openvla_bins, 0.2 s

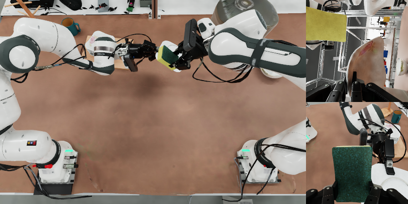R 83 -181 787, -68 17 72, 15 -92 36, 54. L 47 -251 892, 94 8 -32, 25 45 86, 10. Camera 1032, -1 -36 -93

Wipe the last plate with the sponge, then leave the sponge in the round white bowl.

128 128 128 128 128 128 38 128 128 128 109 133 131 0
